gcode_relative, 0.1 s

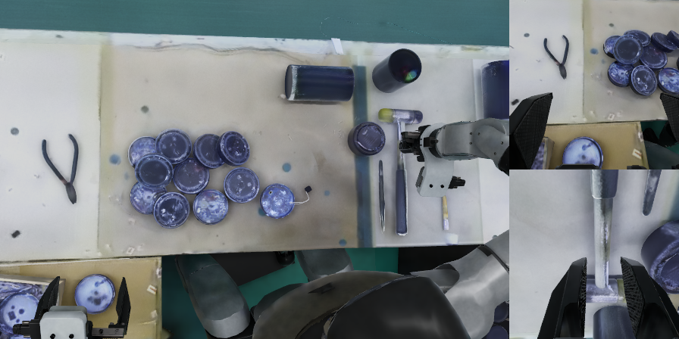R 174 -306 47, 8 -3 -100, 38 93 1, 24. L 161 276 181, 73 -34 -59, -38 -92 7, 82. Camera 212 137 863, 3 -18 -98, -35 -92 16

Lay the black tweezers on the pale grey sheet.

T1 G91 G1 X-10.8 Y10.8 Z4.2 A0.4 B1.7 C0.1 S24.8
